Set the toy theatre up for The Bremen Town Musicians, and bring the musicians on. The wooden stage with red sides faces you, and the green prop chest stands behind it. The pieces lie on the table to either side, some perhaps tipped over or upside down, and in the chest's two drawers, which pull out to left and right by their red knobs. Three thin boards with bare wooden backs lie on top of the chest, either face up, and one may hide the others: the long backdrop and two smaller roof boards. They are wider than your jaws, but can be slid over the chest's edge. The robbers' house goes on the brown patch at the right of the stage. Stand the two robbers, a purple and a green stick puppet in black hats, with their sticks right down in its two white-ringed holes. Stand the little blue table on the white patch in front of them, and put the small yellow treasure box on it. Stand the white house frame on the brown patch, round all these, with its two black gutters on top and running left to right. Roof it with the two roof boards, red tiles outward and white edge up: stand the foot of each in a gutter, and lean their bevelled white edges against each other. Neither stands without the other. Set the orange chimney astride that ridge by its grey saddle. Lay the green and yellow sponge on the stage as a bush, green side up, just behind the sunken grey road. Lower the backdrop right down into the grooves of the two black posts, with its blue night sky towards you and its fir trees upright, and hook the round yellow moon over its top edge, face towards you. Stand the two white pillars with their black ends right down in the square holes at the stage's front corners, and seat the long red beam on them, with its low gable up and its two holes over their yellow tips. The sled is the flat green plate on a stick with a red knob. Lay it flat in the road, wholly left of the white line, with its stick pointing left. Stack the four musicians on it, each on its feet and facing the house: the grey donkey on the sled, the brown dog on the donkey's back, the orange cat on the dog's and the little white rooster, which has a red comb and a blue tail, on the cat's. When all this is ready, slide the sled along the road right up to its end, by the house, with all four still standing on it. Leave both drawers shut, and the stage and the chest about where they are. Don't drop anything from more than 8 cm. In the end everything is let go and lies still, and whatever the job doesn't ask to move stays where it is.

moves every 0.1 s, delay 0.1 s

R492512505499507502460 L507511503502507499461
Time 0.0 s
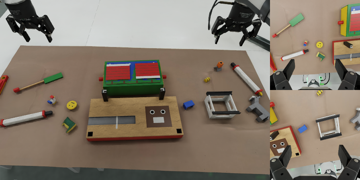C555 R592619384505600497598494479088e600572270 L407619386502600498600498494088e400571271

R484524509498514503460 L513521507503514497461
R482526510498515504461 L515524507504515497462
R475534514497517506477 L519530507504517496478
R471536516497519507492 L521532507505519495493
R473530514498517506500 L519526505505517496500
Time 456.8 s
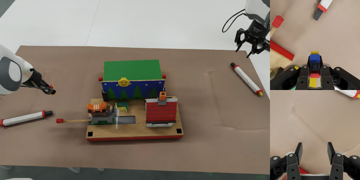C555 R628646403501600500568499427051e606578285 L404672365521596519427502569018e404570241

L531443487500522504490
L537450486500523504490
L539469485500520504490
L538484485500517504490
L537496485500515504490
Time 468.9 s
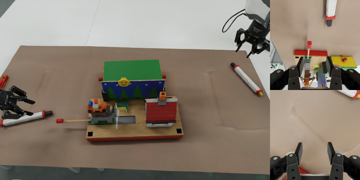C555 R628646403501600500568499427051e606578285 L391669338555582513482497598053e395574224

L453524500498499500500
L447526501498499499500
L455522500
L455523500498499499500
L455524500498499498500
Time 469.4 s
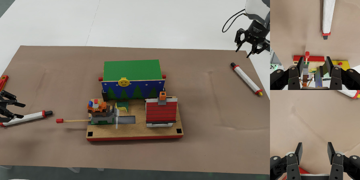C555 R628646403501600500568499427051e606578285 L377675338558580515480497598053e392572233

L451525500498499496500
L460520499498499497500
L459521499498499496500
L458522500498499496500
L453523499499499495500
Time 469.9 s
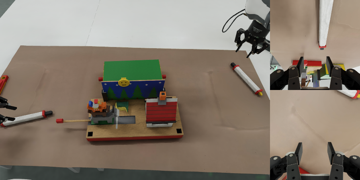C555 R628646403501600500568499427051e606578285 L364681339560578517478497597053e388570245

L461520499498499496500
L459522498498499496500
L460522499498499496500
L459522499498499495500
L461522498498500496500
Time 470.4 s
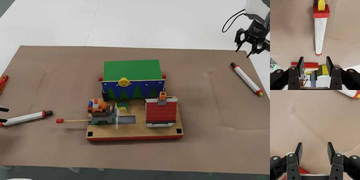C555 R628646403501600500568499427051e606578285 L352687339564574519475497597053e384571260

L468524499497500496500
L477525500497500497500
L484524500498500497500
L489521500498500498500
L490518499
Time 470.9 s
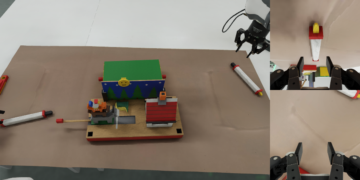C555 R628646403501600500568499427051e606578285 L344693340566573519474498597053e381574273

L491515498499500498500
L491514499
L491515498
L492514498499500497500
L493512498
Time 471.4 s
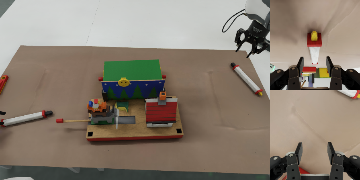C555 R628646403501600500568499427051e606578285 L343697340567572520473498596053e379575277

L494510498
L494509498
L495507498
L496506498
L496506498
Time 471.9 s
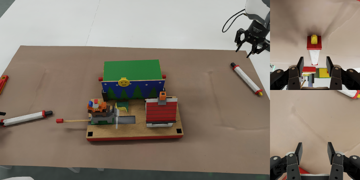C555 R628646403501600500568499427051e606578285 L342698340568571519473499596053e378577280

L497505499
L498503500
hold
hold
L501498500
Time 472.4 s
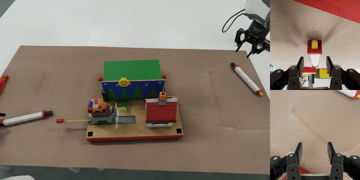C555 R628646403501600500568499427051e606578285 L341700340568571518474500596053e377578282

L501498500
L501498499
L501498499
L501498499
L501498499
L501498499
L501499499
L506503501
L510507502
L512510503
L512509502
L510511503
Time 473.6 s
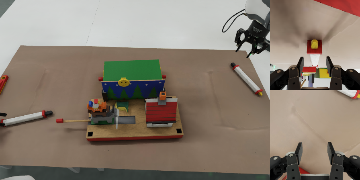C555 R628646403501600500568499427051e606578285 L342700340569570518474501596053e377578282

L509512503
L509513504
L509514504
L509514504
L508513503
